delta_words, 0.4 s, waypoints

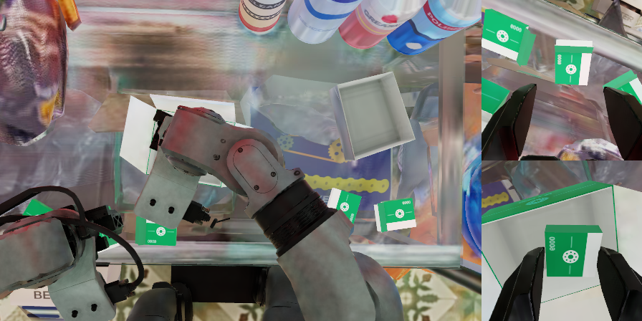R -39 651 25, -15 99 0, -90 -13 43, 37. L -144 639 -74, 4 100 -1, -95 4 -31, 55. Camera 699, 5 100 1, 100 -5 0

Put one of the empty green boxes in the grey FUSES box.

R right 5 down 18 away 3 tipaway 1 tipright 1 close 10 L left 2 down 2 away 3 tipleft 2 open 1
